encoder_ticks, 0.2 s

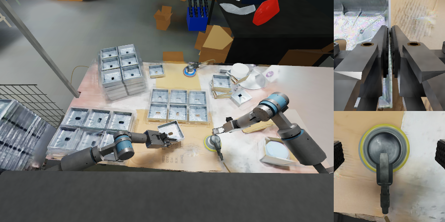R joints 131 -56 -128 -98 44 96 26, 418 -302 154, 26 4 -96, 18 -98 0, 91. L joints -96 -81 154 -92 -16 43 8, 387 -40 101, 24 -66 -71, -93 -36 1, 3. Torso joints 148. Base. Camera 56 0 905, 56 1 -83, 1 -100 0
3538,1407,591,937,2549,3144,2346,91,956,1126,3804,997,1871,2533,2140,3,148,0,0,2048

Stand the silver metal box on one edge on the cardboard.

3538,1407,591,937,2549,3144,2346,93,960,1123,3801,997,1870,2534,2142,0,148,0,0,2048
